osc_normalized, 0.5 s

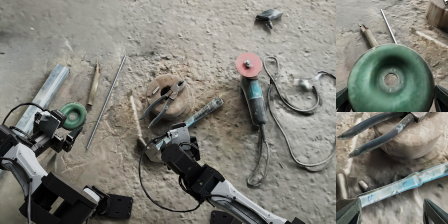R 224 21 98, 62 34 -71, 44 -90 -4, 65. L 231 362 121, 75 -36 -56, -45 -89 -2, 89. Camera 47 17 1049, 27 4 -96, 15 -99 0

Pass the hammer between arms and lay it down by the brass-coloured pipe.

[0.013, 0.045, -0.039, 0.007, 0.038, -0.335, -0.08, -0.022, 0.368, -0.026, -0.009, 0.008, 0.183, -0.69]
